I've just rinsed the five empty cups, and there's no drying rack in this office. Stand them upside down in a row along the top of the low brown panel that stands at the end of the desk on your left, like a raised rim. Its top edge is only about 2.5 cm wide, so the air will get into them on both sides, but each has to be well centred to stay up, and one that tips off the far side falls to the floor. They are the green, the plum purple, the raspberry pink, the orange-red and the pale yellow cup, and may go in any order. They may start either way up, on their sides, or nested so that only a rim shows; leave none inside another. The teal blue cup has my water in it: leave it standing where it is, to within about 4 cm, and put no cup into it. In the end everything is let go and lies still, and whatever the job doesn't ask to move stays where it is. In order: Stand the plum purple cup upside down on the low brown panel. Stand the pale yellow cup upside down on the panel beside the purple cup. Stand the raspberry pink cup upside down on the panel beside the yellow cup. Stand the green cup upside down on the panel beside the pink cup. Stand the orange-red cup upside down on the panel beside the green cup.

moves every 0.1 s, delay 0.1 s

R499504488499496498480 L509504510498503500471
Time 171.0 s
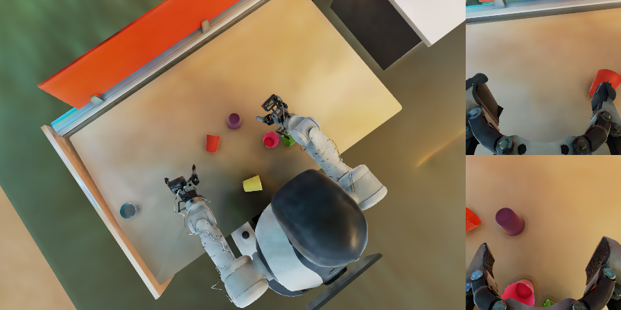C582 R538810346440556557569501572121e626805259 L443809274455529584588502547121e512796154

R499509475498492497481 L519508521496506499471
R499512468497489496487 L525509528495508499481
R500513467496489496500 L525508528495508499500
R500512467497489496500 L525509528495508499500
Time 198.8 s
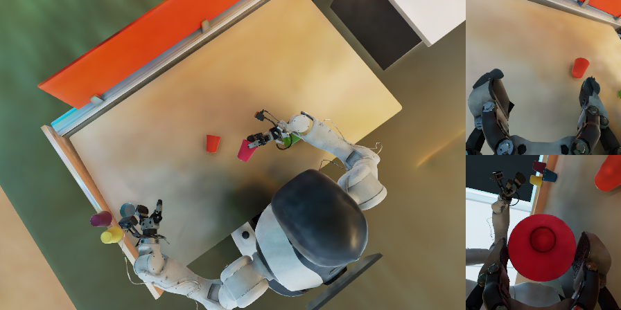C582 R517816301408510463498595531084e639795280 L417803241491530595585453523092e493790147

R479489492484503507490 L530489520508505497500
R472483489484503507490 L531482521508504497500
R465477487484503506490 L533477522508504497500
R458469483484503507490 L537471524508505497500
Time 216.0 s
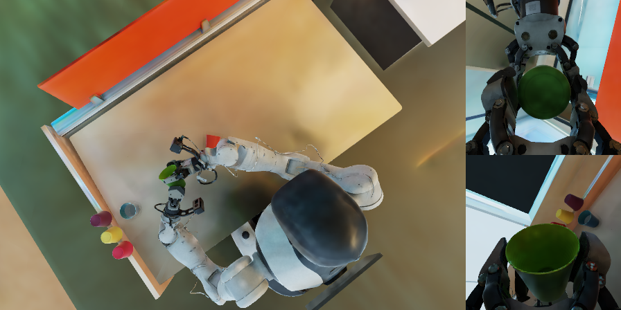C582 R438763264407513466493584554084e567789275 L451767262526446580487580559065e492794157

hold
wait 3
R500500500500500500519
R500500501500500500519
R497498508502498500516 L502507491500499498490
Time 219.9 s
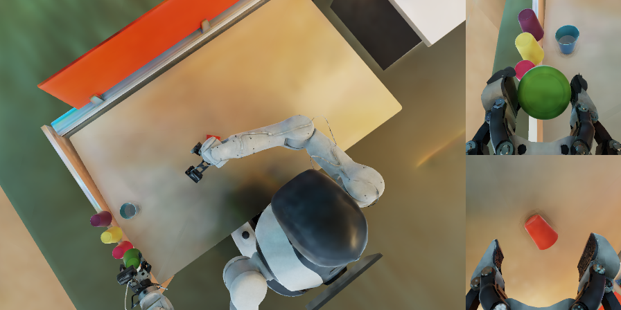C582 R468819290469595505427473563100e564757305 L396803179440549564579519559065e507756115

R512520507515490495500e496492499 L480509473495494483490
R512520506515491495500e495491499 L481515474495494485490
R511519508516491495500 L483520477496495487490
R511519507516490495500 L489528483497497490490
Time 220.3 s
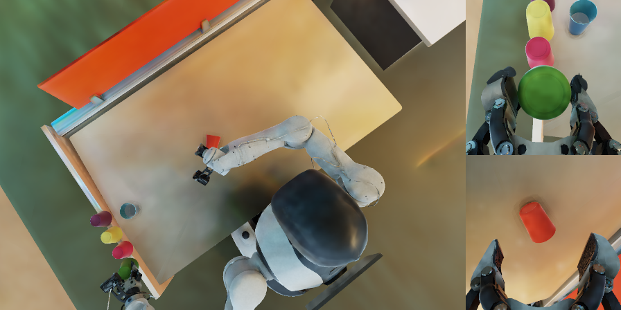C582 R472827293474594521418467546100e563755304 L389808169449565556576505564065e496750114

R511519507515490495500 L493532490498498494490
R508513504509495496500 L497521496499499497490e493509505
R507512502507496497500e495495497 L499518499e497511505
R507511503508495497500e495493497 L499518501
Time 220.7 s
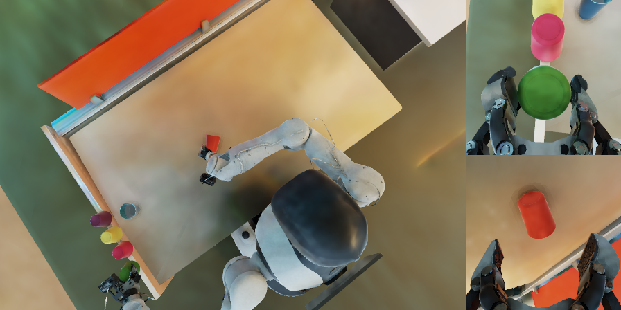C582 R476833295476591534412465531100e561756303 L386818165453571553575501566065e490751116

R507511505509494497500 L501520500
R504507503507496498500 L501514500
R504507502505497498500 L500511501
R505508502505497498500 L499510501
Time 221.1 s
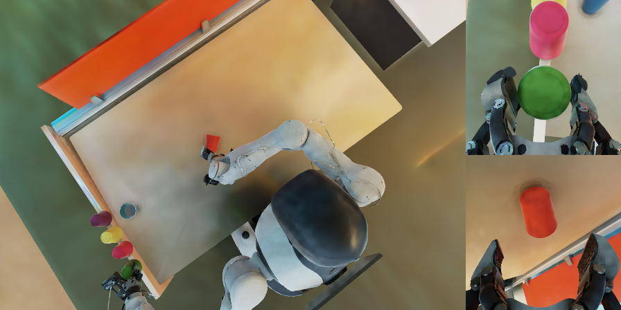C582 R477836297476588542409465521100e560754301 L386824165453570553575501566065e490753118

R505508503505497498500 L499509501
R504507502505497498500e495495497 L500507501
R504506501504498499500e495494497 L500507501
R503504503504498499500 L500507501
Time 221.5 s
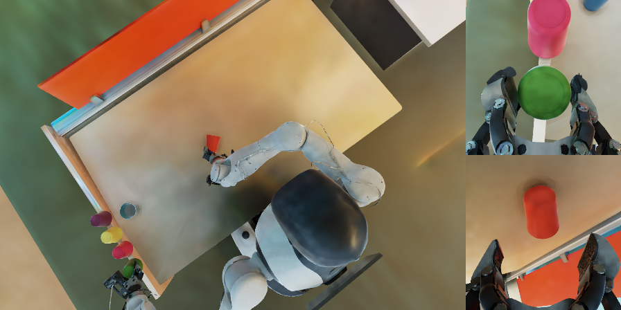C582 R479839298476585547407466516100e559754300 L386828165453570553575501566065e489755118

R503505503504497499500 L499507500
R502503501503498499500 L499504500
R501502499
hold
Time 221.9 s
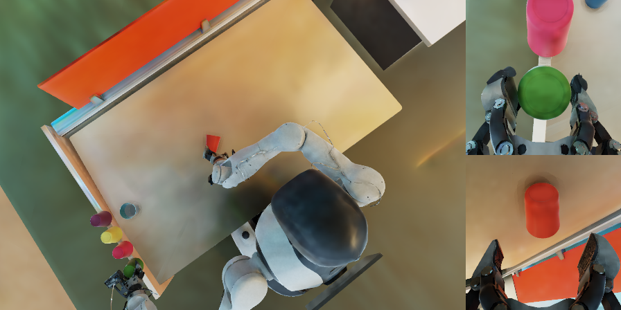C582 R480840299475583550407466512100e558753300 L386830165453570553575501566065e488755119

hold
R502501500
R502501500
hold
hold
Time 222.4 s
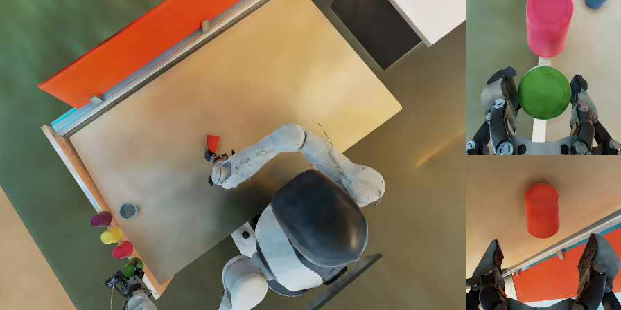C582 R480840298476583550407466512100e558754300 L386830165453570553575501566065e488755119

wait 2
R500507510 L499501501
R500513519 L498502501
R501517526 L498502501
R501518527 L498502501
R500520527 L499502501
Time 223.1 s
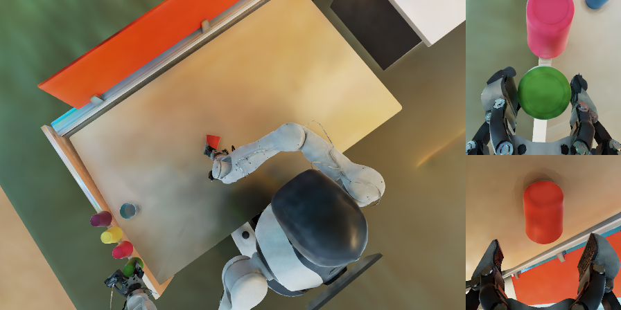C582 R480845305475583549407466511100e559755300 L386831166453570553575501566065e488756119

R498521527 L499502501
R497521525 L499502501
R496520524 L499502500
R496517520
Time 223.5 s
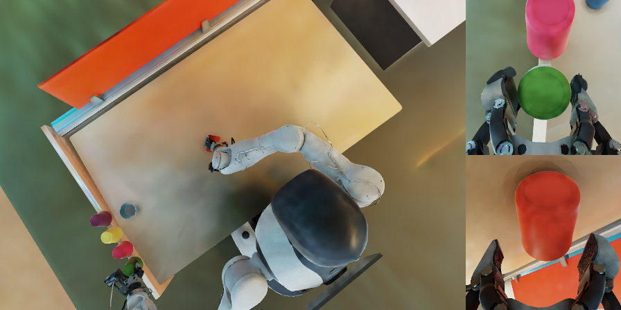C582 R479854316476583550407466512100e559759299 L385831166453570553575501566065e487756120

R497514517 L500502500
R498507508500500499460 L500501500500500500528
R499502502500500499460 L500501500500500500528
R498500499500500500460e502506499 L500500500500500500524
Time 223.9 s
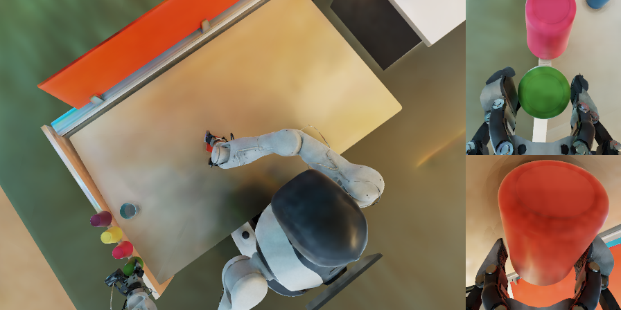C582 R478858321477583550406467512087e558761296 L385832166453570553575501566077e487756120

R499500499500500501460e503506500 L500500500500500500506
R500501499499501501460
R500500501499500500460
R500486500 L500490500
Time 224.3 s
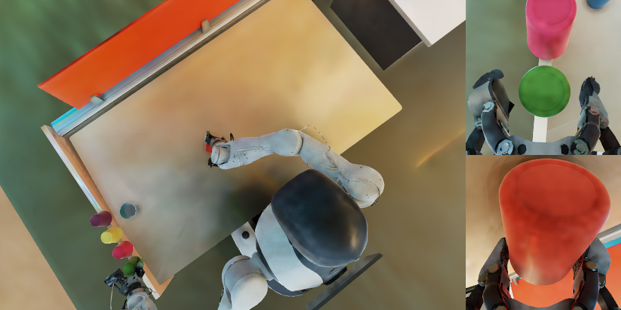C582 R478858321476583550407466512083e559762297 L385832166453570553575501566092e487756120

R500473500 L500480500
R496456500 L501469502500501501500
R495447498499499503490 L504464503500502502500
R489452489496497506490 L512468511502507506500
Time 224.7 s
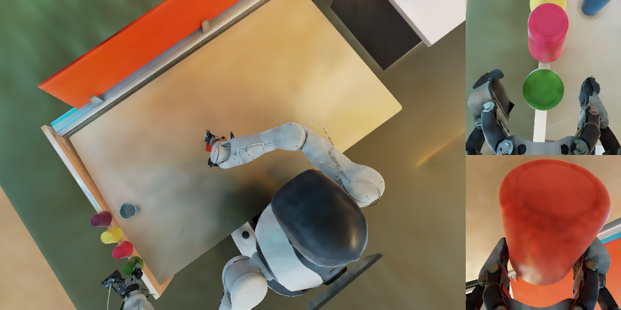C582 R478847320477584549406467512083e561756302 L386823167453570553575501566092e489754118

R486462483493495508490 L520475519503511510500
R484474478492494509490 L526485522503512511500
R484480477491495510490 L526489525503513511500
R485486476491495510490 L526493525503514511500
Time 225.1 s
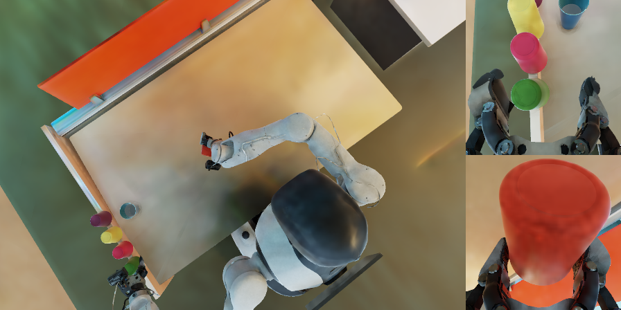C582 R474835312466586538409459510083e565749308 L393814175452562563584510554092e497754116

R485487476491494510490 L527494526503514511500
R485488477491494510490 L527495526504513511500
R484488477491494510490e510507505 L527495527504514512500
R485489477492494510490e509509504 L527495526503514512500
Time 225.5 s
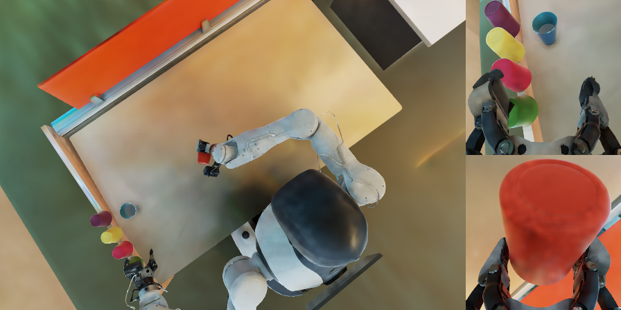C582 R468830302452584524415449508083e568749311 L403812185456551574590524536092e503757115

R486491475491495509490 L527495526503513511500e506496498
R486490475491495509490 L526495526504513511500e503493497
R485489476491494510490 L528498525503514511500
R485490476491494510490 L527497525503514511500
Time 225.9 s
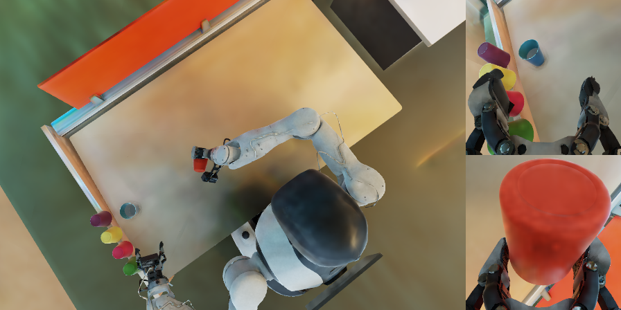C582 R462827292440579509421439509083e570751312 L413809195464540584590539520092e506757115

R486490476491495509490 L527496525503514511500
R486489476490495509490 L527495525503514511500
R485489476491494510490 L527495526503514511500
R485489477491495509490 L527494526503513511500
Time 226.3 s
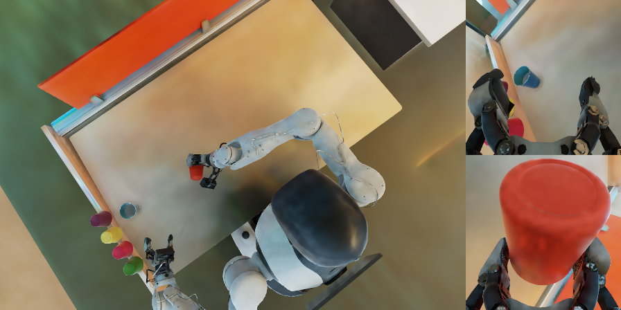C582 R456823281430571493429431511083e571753312 L424807205476531592585553504092e506757115

R486488476491495509490 L526492526503513511500
R484483474492495509490e499512494 L526488525503513510500
R484481473493495508490e497512493 L525484524502512509500
R489487482495497505490 L515489515501507505500
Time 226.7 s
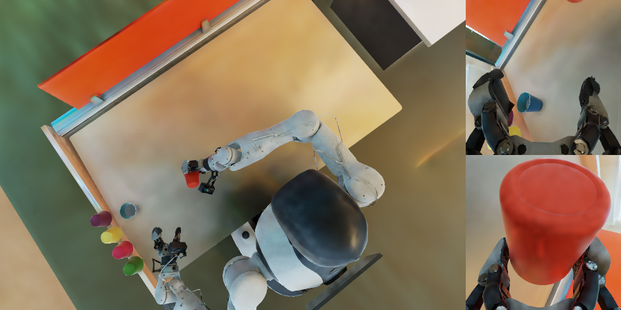C582 R451819271423561480436425515083e571757310 L434803215489525596575566491092e504757115

R486482478495497506490 L519484518502508507500
R481473469493496508490 L527476525503511511500
R476465458491494510490 L534469532504514512500
R476466458490494510490 L534469533503515512500
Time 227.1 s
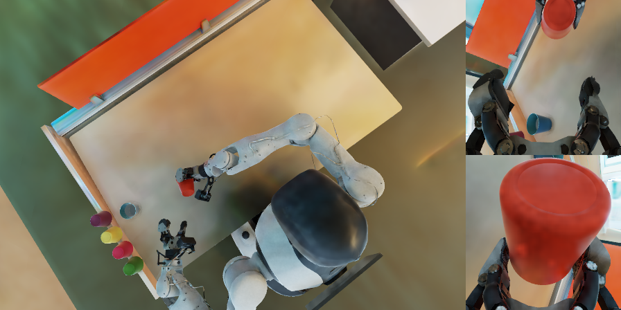C582 R445811260420552470442421518083e568759307 L444796224499522598565575484092e502756115

R479471465492495509490 L529472529503513511500
R483475470493496508490 L524475524503511510500
R490485485496498504490 L513487513501506505500
R496493495 L504495505
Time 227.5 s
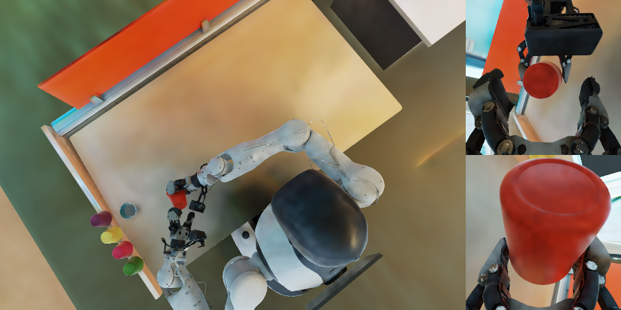C582 R438801247417539460449417523083e563760302 L454786235513519597550583477092e499755115

R498497502
R498497501
R499496501
R499496500
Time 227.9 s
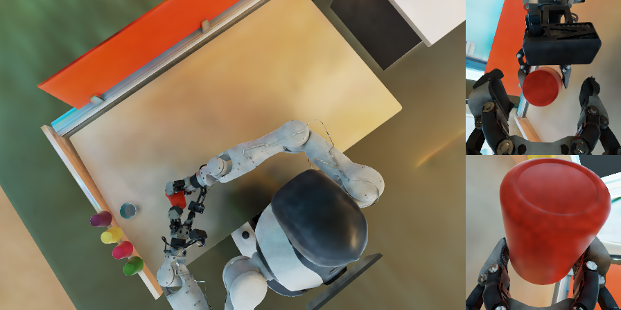C582 R437800247417539459449417524083e562760301 L455786235514519597550584476092e498755116

R499498500
hold
hold
hold
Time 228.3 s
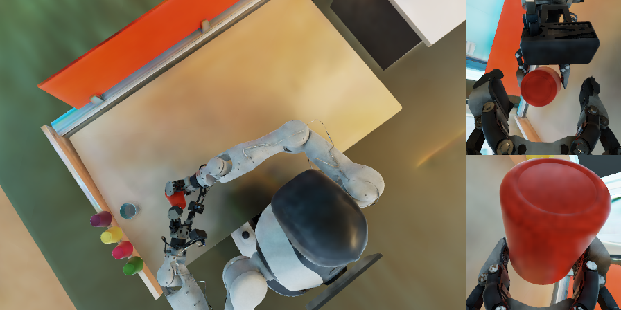C582 R437800247417539459450417524083e562760301 L455786235513519597550584476092e497755116

hold
L494501506499502496500
L489502511498504491500
L486507516498503492500
L486512517498502495500
L490513515
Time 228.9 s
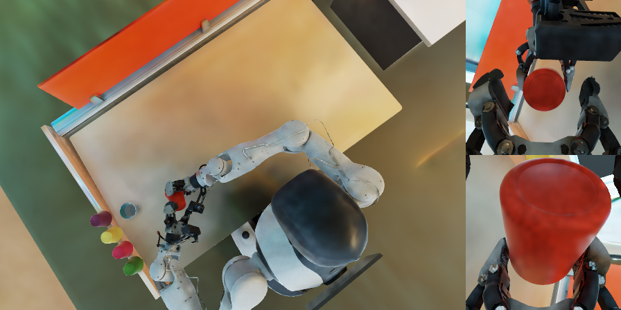C582 R437800247417539459450417524083e562760301 L451787240519520596556578473092e488755119

L492512513
L496507508500500500460
L498503503500500500460
L499501500500500500460
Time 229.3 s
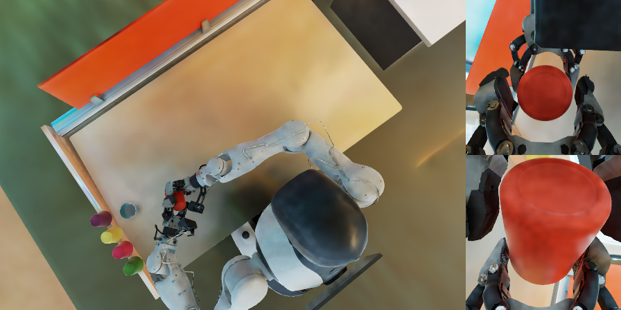C582 R437800247417539459450417524083e562760301 L448790244520521596557577472074e482756122

L499501500500500500460
R501500500500500500517 L499501500500500500460
R501500500500500500517 L499501499500500500460
R499503503500500500515 L502496488500498499490
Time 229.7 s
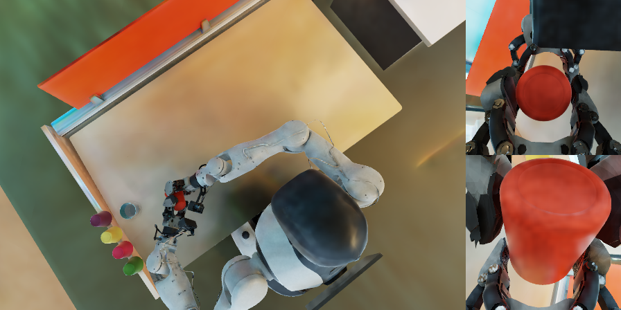C582 R437800246417538459450417524090e562760301 L448790245520520596557577472067e483756122

R496506508 L505491478499497497490
R494508510 L498495470498493494490
R494508509 L489500467498489492490
R494508510 L485505466497487491490
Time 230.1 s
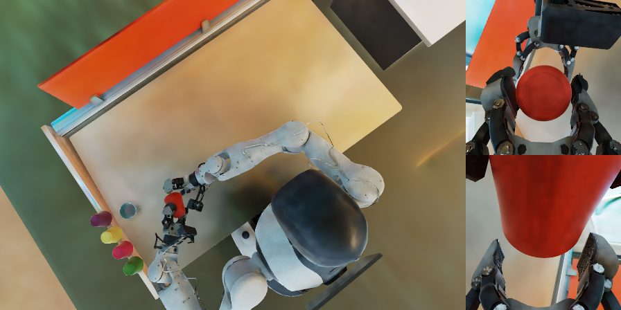C582 R436802249417538459450417524098e562760301 L447788236514521597563573475067e490755118

R494508511 L484506467497487491490
R494508511 L483506468497487491490
R494509511 L482507467497487490490
R493509511 L482508467496487490490
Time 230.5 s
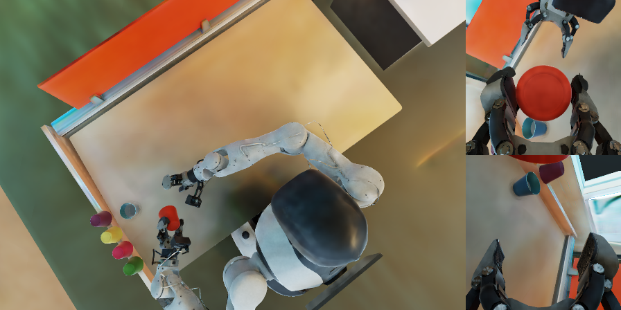C582 R433805253417539459450417524098e560761299 L441790223500524597576563485067e502754115

R493508511 L482508467496487491490
R494508510 L482507467497487491490
R495507509 L482508467497487490490
R495507508 L482508467496487490490
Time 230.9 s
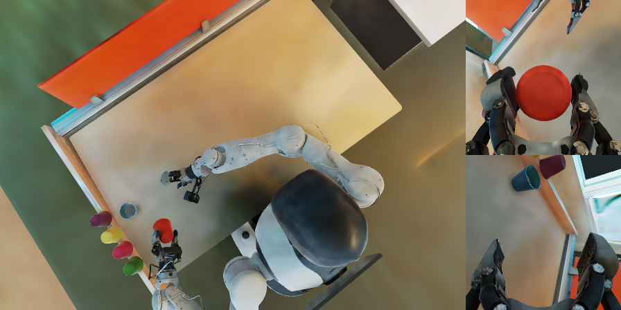C582 R431808257417539459450417524098e559761297 L433793210486529595586551497067e509752113

R495506508 L482507467496487491490
R497503505 L482507466497487491490
R499501502 L483508466497487491490e506486496
L483508467496487491490e503484496
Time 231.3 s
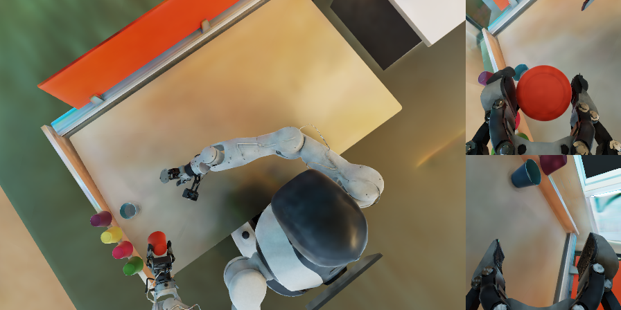C582 R430810259417539459450417524098e558762296 L426796197473536589591539512067e513750112

L483508467496487490490
L483507467497488490490
L483508466496488491490
L483508466496487491490
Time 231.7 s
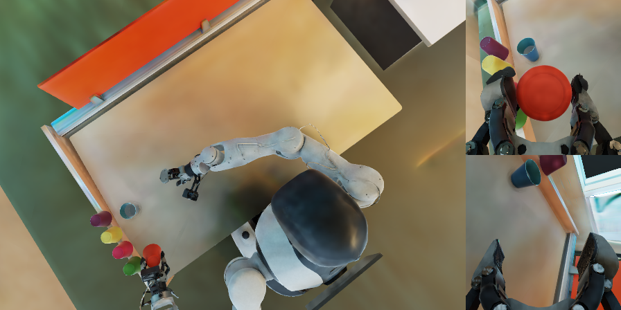C582 R430810259417539459450417524098e558762296 L419799184463544582592527528067e514745111

L483507468497487491490
L483507467497487491490
L483507467496488491490
L483507467496488490490e496500500
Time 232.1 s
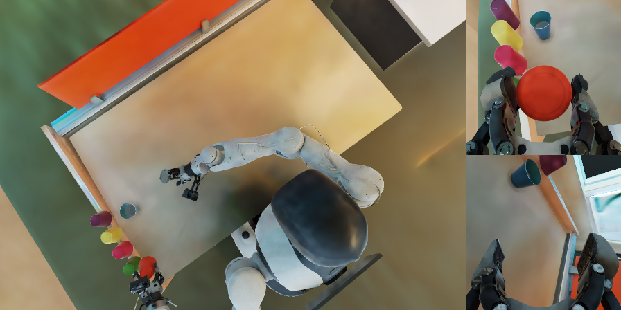C582 R430810259417539459450417524098e558762296 L412802171455553572588516544067e513742111

L482506467496488490490e495504501
L481504469497487492490
L482505469497487492490
L484512470497488491490
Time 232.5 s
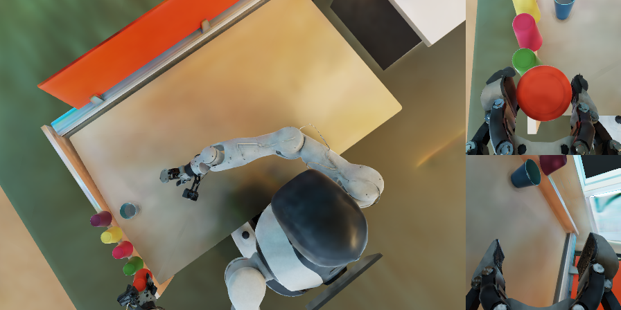C582 R430810259417539459450417524098e558762296 L405805158451563561581506559067e511741111

L485518470497489492490e489511502
L490526479498493494490e492521504
Re502505499 L493530489500495497490
Re502505499 L497521496
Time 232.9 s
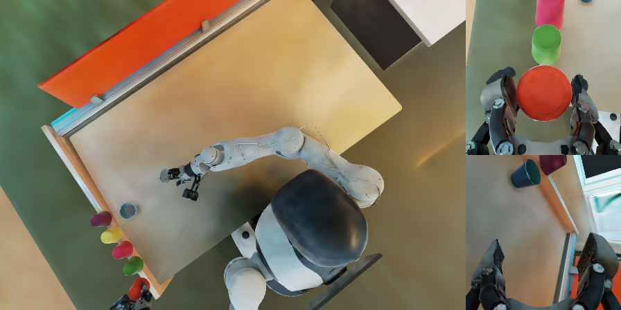C582 R430810259417539459450417523098e558762295 L400813148450569552572501569067e507744111

L499518499
L499519501
L500521501
L500515501
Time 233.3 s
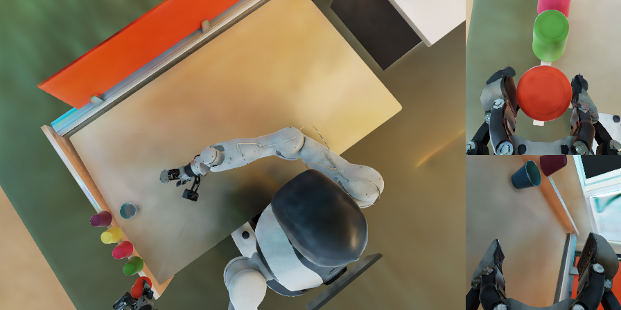C582 R430810258417538459450417524098e558763295 L399821147450570551572501570067e505748112

L500512501
L500511500
L500510500
L500508501
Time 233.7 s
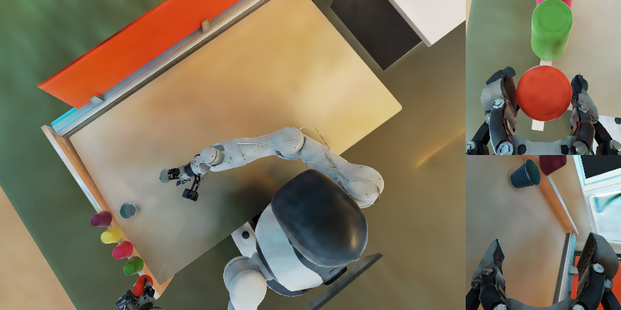C582 R430810259417538459450417524098e558763295 L399826147450570551571501570067e504750113

L500507501
L500507501
L500508500
L500506500e495496500
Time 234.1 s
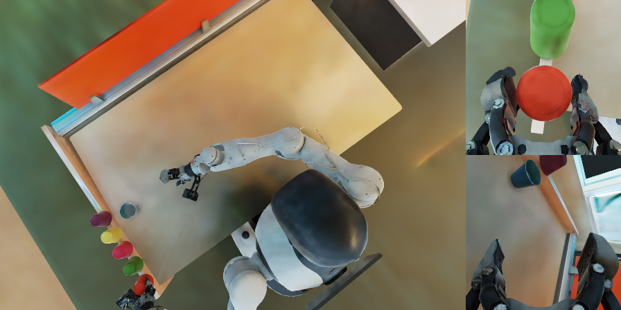C582 R430810259417538459450417524098e558763295 L399829148450570551571501570067e503751114

L500502500e496495499
hold
hold
hold
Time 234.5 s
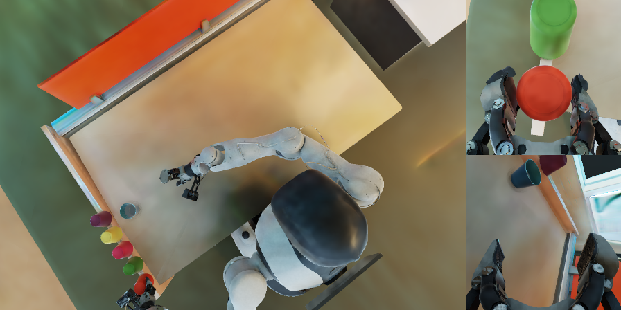C582 R430810259417538459450417524098e558763295 L399830148450570551571501570067e502751114

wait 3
L499505501
L498510502
L498510502
L498507501
L499504500500500500527
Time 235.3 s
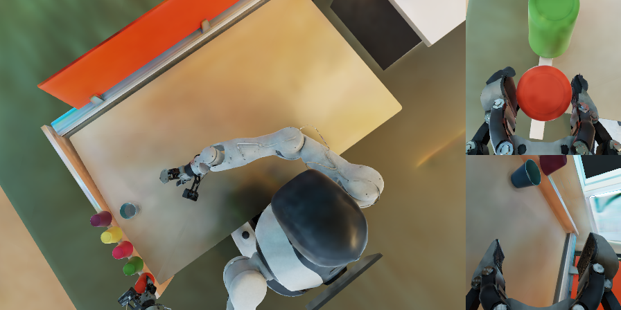C582 R430810259417538459450417524098e558763295 L399833148450570551572500570067e501752114

L499502501500500500526
L499488501500500500523
L499476500500500500506
L499461499
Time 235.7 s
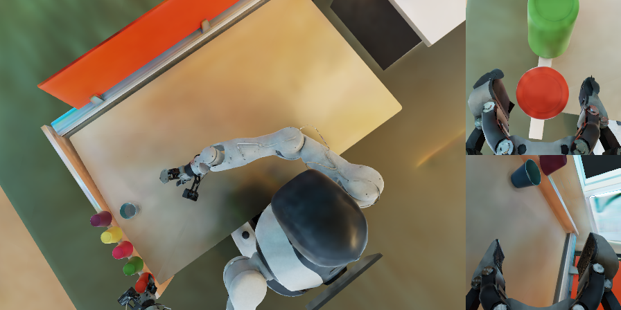C582 R430810259417538459450417524098e558763295 L399831148450570551571500570091e501751114

L501454497
L507454491
L514458484
L515469483
